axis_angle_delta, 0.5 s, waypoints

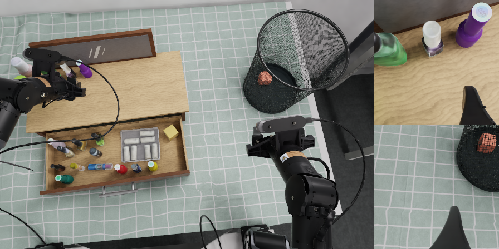R 268 -320 242, 69 -5 -73, 5 -99 11, 61. L 443 172 202, 48 -12 -87, -25 -97 -1, 31. Camera 124 -103 842, 28 -3 -96, -9 -100 1

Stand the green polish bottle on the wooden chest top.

right position: -1.5 1.5 -2.8; rotation: 0.78 -0.25 -0.58 8.2; gripper: 6.3
left position: -13.3 -1.4 -8.2; rotation: -0.04 0.07 -1.00 9.1; gripper: 3.2
